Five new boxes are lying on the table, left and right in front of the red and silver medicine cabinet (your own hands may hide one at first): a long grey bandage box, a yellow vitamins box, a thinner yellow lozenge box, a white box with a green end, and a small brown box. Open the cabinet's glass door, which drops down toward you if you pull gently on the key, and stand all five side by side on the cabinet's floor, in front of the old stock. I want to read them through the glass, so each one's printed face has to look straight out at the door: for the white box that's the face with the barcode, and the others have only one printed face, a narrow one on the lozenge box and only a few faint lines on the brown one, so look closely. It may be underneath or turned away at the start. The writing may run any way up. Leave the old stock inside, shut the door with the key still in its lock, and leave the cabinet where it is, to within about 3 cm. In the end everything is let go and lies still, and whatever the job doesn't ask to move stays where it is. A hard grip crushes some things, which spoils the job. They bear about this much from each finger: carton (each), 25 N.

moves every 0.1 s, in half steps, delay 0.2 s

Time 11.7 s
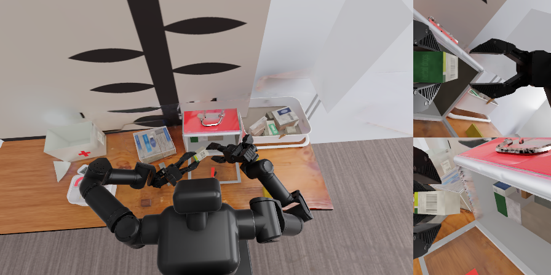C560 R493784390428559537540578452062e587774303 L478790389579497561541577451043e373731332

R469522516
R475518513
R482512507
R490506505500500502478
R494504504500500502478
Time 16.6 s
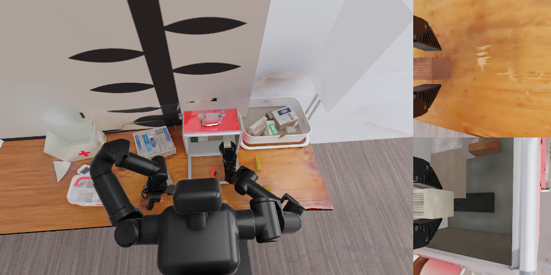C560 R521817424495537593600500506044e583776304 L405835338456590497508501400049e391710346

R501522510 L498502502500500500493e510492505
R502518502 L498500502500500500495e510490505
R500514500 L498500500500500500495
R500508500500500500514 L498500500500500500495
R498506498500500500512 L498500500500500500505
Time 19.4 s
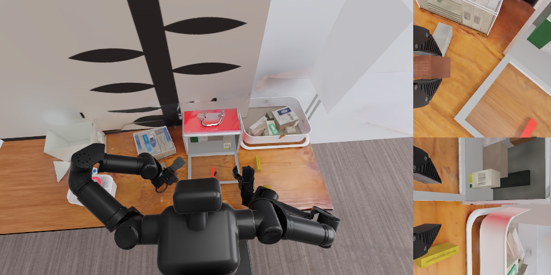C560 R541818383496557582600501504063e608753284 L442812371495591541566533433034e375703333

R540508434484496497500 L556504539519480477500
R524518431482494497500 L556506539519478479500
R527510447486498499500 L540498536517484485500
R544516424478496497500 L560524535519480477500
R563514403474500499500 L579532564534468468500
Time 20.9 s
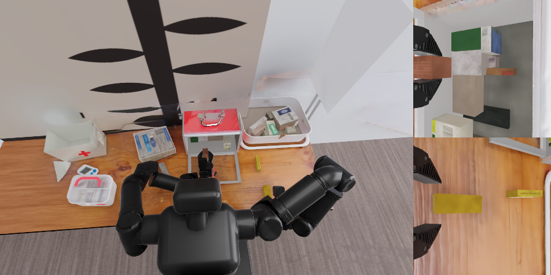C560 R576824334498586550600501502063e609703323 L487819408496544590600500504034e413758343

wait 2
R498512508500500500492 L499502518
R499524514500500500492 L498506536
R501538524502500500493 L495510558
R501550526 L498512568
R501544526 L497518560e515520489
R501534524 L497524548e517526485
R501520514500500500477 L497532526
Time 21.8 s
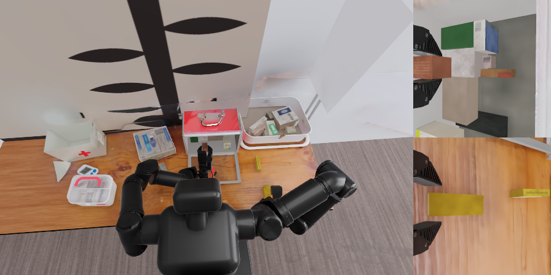C560 R576832338498586550600501502056e611707320 L486822420496543590600500504034e415758343

R502510508500500500477 L499528514
R502504504500500500482 L504522502
R502502502500500500493 L502516500
R502502502500500500495 L504508498500498500514
R502502502500500500495 L504502498500498500511e501514490
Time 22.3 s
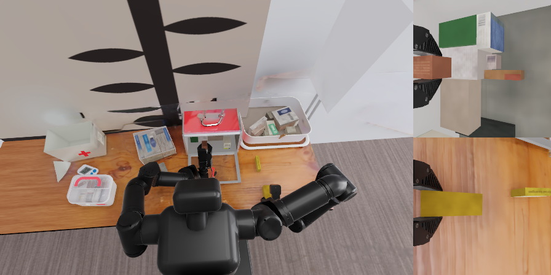C560 R576836340498586550600501502038e612710318 L485828426496543590600501505034e418762340

R502502502500500500495 L504500498500500500509e497512490
R502502502500500500505 L498504498
hold
hold
hold
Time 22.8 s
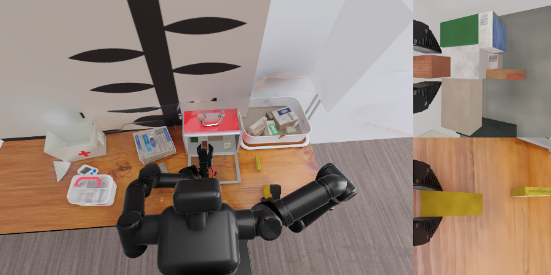C560 R576836340498586550600501502038e612709318 L485829426495543590600501505043e418764339

hold
R502488502 L501494490
R502472502 L501490480
R496456504502496502500 L502484464
R492448506504494506500 L503478452
R479452515507488518500 L505472438500502498500
R469456522513482527500 L506468430500506496500e463504488
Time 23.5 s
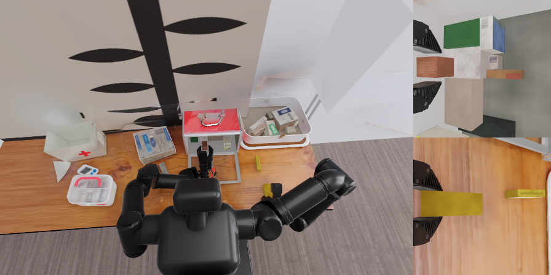C560 R576831341497586551600502503038e610706322 L486827422495543590600501506043e416764339

R462464532516474535500 L508464432502518492516e441500483
R456470538520470541500 L505464438503526488516
R456472542522468541500 L505460450505540484512
R452474541522468545500 L508454460507550480505
R449474545522468545500e528534455 L500452468509552478500
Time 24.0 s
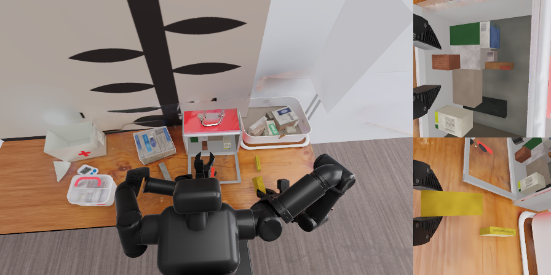C560 R562819348458571556591533527038e608701323 L488817405512541591599494490056e402762336

R449474547524470545500e533544442 L502450470509556476500
R445468555526468543500 L500454472509556478500
R445466559526466539500 L495454476509554478500
R436462565528462532500 L497454476509554478500
R434462567531464522500 L493454480511552479500
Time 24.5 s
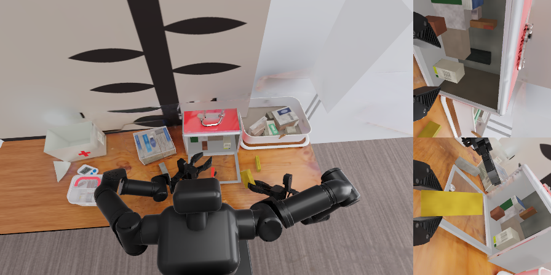C560 R547812357418535546557557559038e614712311 L491805396563526573577477441059e381752330

R465470554523480511500 L494474492507528488500
R464460570528478508500 L494476494507528488500
R430456568536458506500 L503460476509548480500
R417440592542458510500 L497456484511550479500
R415442588540458508500 L501458484511548481500
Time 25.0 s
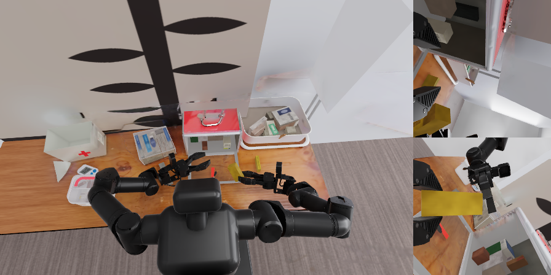C560 R534807365404517524529552581038e616734291 L492796390588511546547471416059e376748328

R432452572532466506500 L501468488509538484500
R451464555524474505500 L500478492507528488500
R476482531512488503500 L500492498502514494500
R491492516 L502498504
R502500504
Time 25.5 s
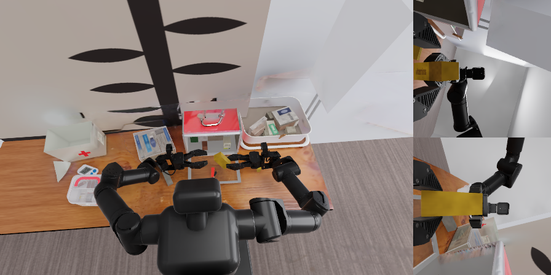C560 R515796381401508492495526596038e602759304 L492786384599492507505474403059e383749333

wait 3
L512500499500500502495
L522498499500500502495
L534494496500500500495
L540494496
L542494496
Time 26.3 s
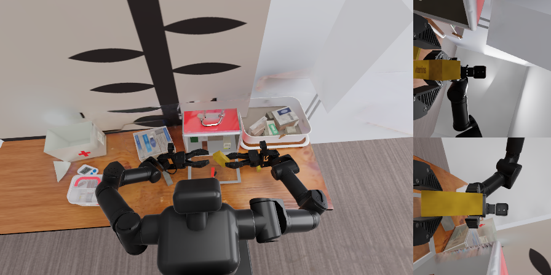C560 R515796382401508492494525597038e601760306 L495786385599492507505474404056e384750334

L540494498
L532496500
L524498501
L514498503502500500477
L508500502502500500477
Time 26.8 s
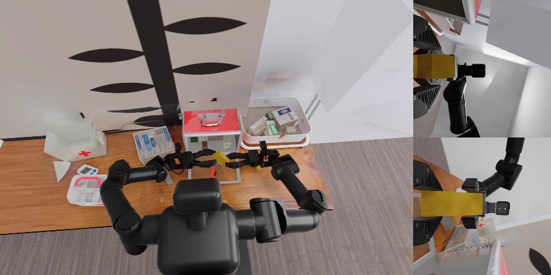C560 R515796382401508492494525597038e601760306 L504785384599492507504474404054e388750336

L502500502500500500483
L502500500500500500493
R500500500500500500519 L500500500500500500495
R502500500500500500519 L500500500500500500495
R518500501500500500516 L500500500500500500495
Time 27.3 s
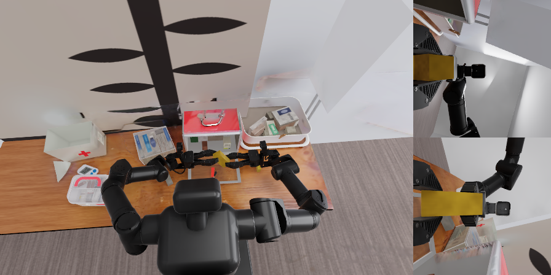C560 R515796382401508492494525597037e601760306 L506785385599492507504474403037e390751337

R532498502500500500506 L500498500500500500505
R550500503506496494500 L492506506498488506500
R560502503513494491500 L483514513495476512500
R558510505523486481489 L469522516491464518500
R552516503531480476489 L465526522489454521500
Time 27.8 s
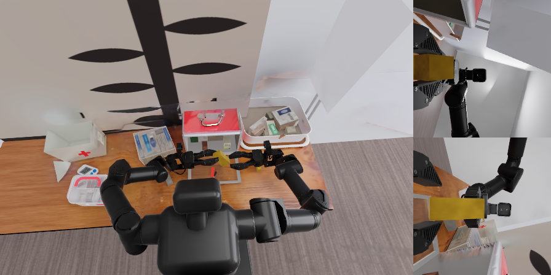C560 R522796382401510490493523597055e602758306 L505786386599495513511474404037e388750336

R546518504540474470491 L461528520489448523500
R542526502544470466500 L459528520489446523500
R538524502548468465500 L459528520487446523500
R538524502548468465500 L459528522487446523500
R540524500546468464500 L461526520489446523500
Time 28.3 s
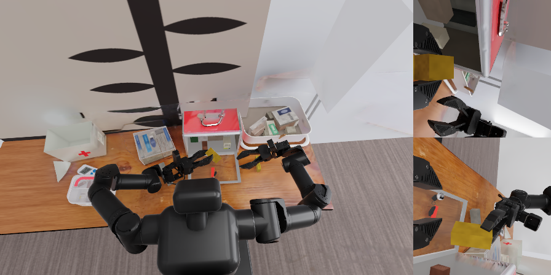C560 R534802382411540477473495596045e602755312 L494795394581518556559473424037e378745331

R540524500546468466500 L461528520489446525500
R540524498546468466500 L465528520487446525500
R538524500546468464500 L465526522487446523500
R538522500546468464500 L467524522489448521500
R538520500546468464500e527460487 L469526522491450522500
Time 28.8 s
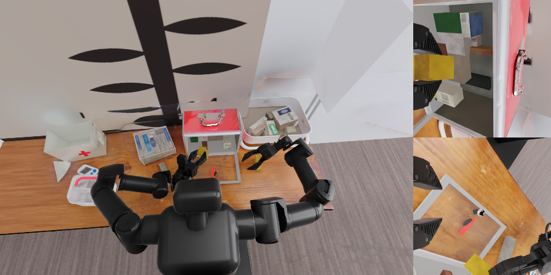C560 R545809382437575480442471576045e604750314 L481803401535541584594485468037e381746333

R540522498546468464500e529458480 L475522521493460518500
R540524492544466464500 L481516515493470514500
R536524492544466464500 L487508509498484508500
R538522494544466464500 L498500504
R538522492544466464500
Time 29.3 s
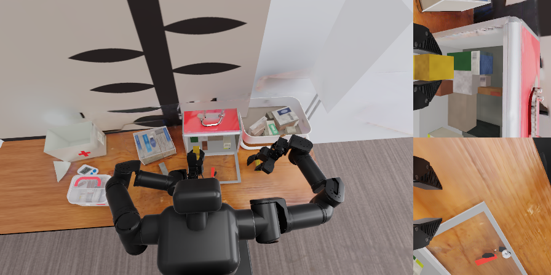C560 R556815383468595503414470542045e611739310 L474809405496551586600500505037e395751340

R539524490544466464500
R535526486540468464500
R533528478536468464500 Le494510492
R526528471526472471500e493416516 Le493510490
R518526471519480479500
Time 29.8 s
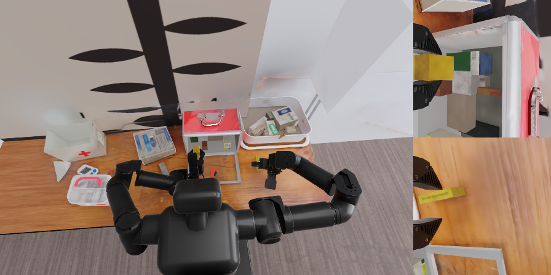C560 R565819386491593536401486510045e617717304 L474809405495550586600500505037e396751340

R509514486511490491500
R501510486
R498502496
hold
hold
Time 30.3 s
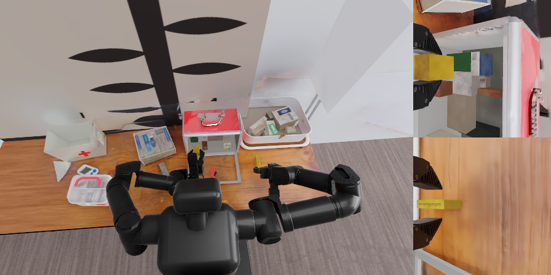C560 R569823383498587550400501495045e616706306 L474809405495550586600501506037e395753339

hold
R498512506500500500491 L501502516
R497524514500500500491 L500504532
R501538526500502500493 L497508554
R500544532 L498506566
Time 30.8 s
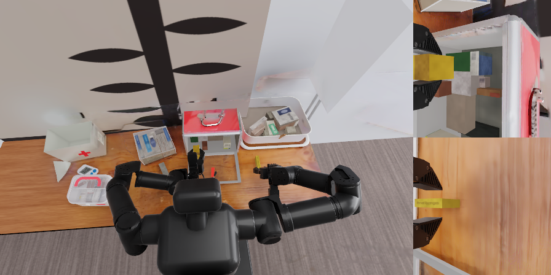C560 R568825383498587549400502494041e616709306 L474809407495550586600501505037e395753339

R496538530 L494508568
R496528528 L497512564500500500500
R499514524502502500476 L497518548
R501506514502502500476 L498520534
R500502506502500500482 L499524518
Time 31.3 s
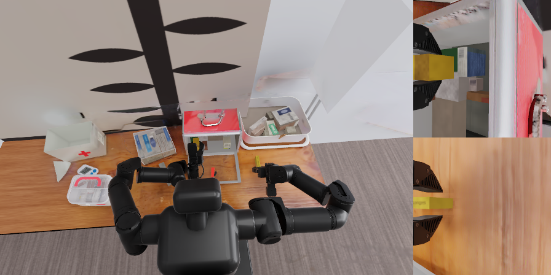C560 R568834388499587549400502494034e616731300 L473813422496551586600500505037e398752341

R502502502500500500493 L500524508
R502502500500500500495 L500518502
R502500500500500500495 L502514500
R500500500500500500495 L504508500500500500514
R500500500500500500505 L504504500500500500512
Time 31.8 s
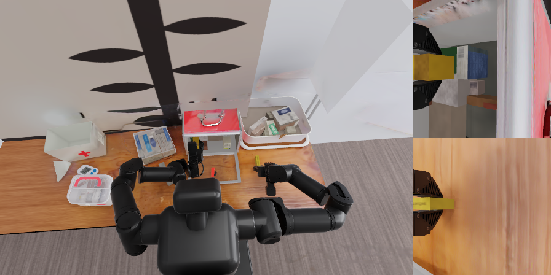C560 R568834390499587550400502494018e615734300 L472817426495551586600501505037e401754341

L504500498500502500509
hold
hold
hold
hold
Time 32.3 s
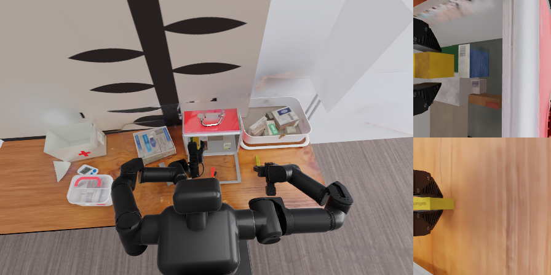C560 R568834390499587550400502495018e615733300 L473818426496551586600501505047e401754341

R500486500 L501494490
R500470500 L501490482
R496454502500504504500 L500482466
R492446504499508510500 L500476454
R484454507495516520500 L499472440498498498500
R476468507492522530500 L498472434496498498500
R463480510492532542500 L478482435484496495513
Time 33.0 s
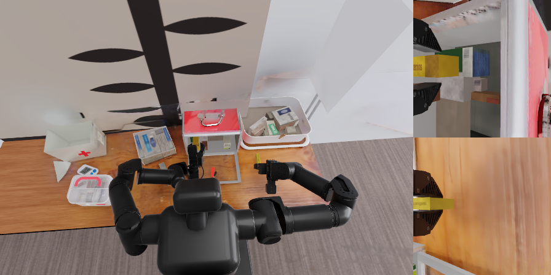C560 R567827390497587549400497499018e617724302 L473815420496551586600501505047e398753340

R465488510490536545500 L457492440474492493513
R462496508487538549500 L426502456460484490510
R463494512489540547500 L412512465451482485500
R463490514489540549500 L399510478451480485500
R461490510489538549500 L395514480449480485500
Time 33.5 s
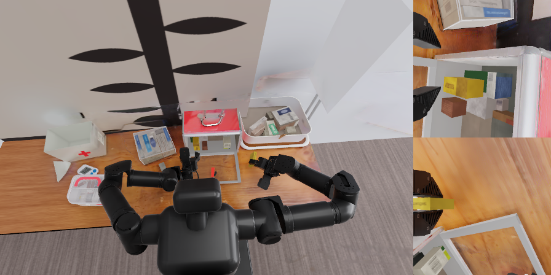C560 R556821392474586545415458531018e617718304 L461814402492571570599497514059e385747336

R465490510489540549500 L393512482449478485500
R462490508487540549500 L389512486449476485500
R464486506487538549500 L394514490451478487500
R462480506489538551500 L396514492455478490500e482460491
R462480504487538549500 L416512495464482490500e492472500
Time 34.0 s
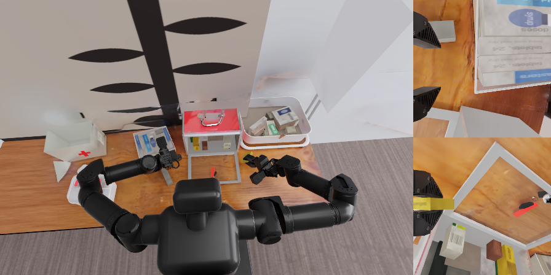C560 R546817396454573550459432561018e617721303 L435821394495597524594496534059e370735327

R456482500487538549500 L430510498474486495500
R448480503489540549500 L462506498486492497500
R442482503487540549500 L484502503
R433482508488544545500
R431482514488548541500
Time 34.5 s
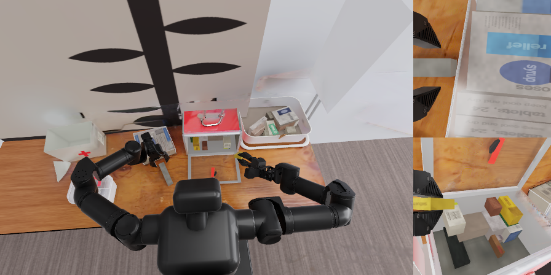C560 R536812398446555563516433572018e616729299 L420823392500600500589500545059e368730326

R423476518490548542500e448638455
R423474520490550542500e424650460
R425474524490552542500
R423474524490552540500
R423488520488552539500
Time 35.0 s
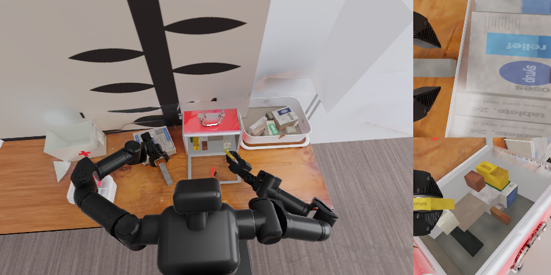C560 R521810402461546580567455559018e603758290 L420823392500600500589500545059e368730326

R423498518490550542500
R429508516488548537500
R433514512486548535500e336562487
R443506511490538530500e372536495
R456506508493528524500
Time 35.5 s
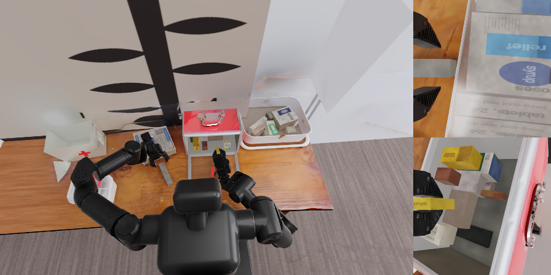C560 R505810406486546588597487522018e570785287 L420823392500600500589500545059e368730326

R480504505497514512500
R490500501
hold
hold
hold
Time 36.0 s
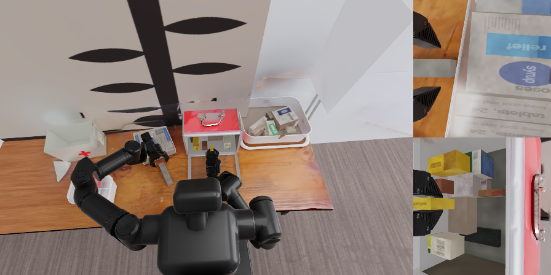C560 R498811407494549587600501506018e552789287 L420823392500600500589500545059e368731326

R501502518 L500514500500500500492
R500504532 L500526500500500500492
R501504554 L500544500498500500493
R500506568e508494573 L500556500
R500508570e516490577 L500550498
R502510566 L500542496
R497516548 L500524500500500500477
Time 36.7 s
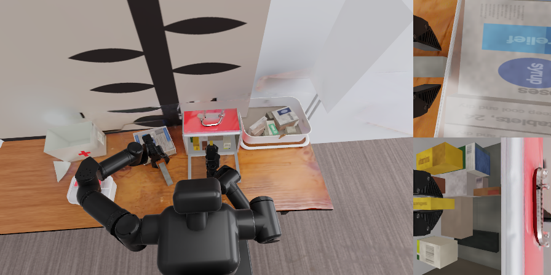C560 R498813418494549587600501506018e551789296 L420831393500600499589500545052e370733328

R496522534 L498514500500500500477
R497522520e514492529 L500506500502500500482
R497522510e523490525 L502504498500500500493
R502516506 L502504498500500500495
R498512500 L500504498500500500495
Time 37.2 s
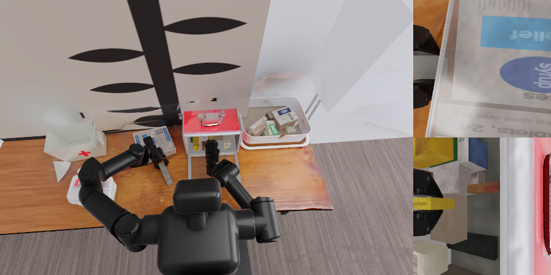C560 R497818427494548587600501506018e553787305 L419836393500600500589500545034e371735328

R498506500500500500514 L500504498500500500495
R498502500500500500512e515494515 L500504498500500500505
R498502500500498500509e517494515 L500504498
L500504498
hold
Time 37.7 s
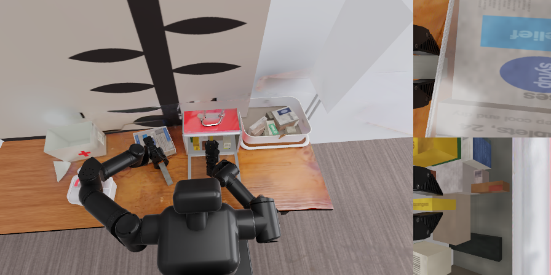C560 R497820427495549587600501505027e555786307 L419836393500600500589500545034e371735328

hold
hold
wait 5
R503494490
R501488480
R500478460
